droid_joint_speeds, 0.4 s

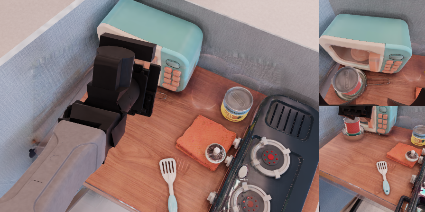R joints 13 80 47 -6 0 1, 366 84 121, 76 17 -62, 21 -98 -1, 57. Camera 81 -127 749, 40 21 -89, 47 -88 0

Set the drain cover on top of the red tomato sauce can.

[-0.81, 0.36, 0.59, -0.81, -0.15, -0.36, 0.51]
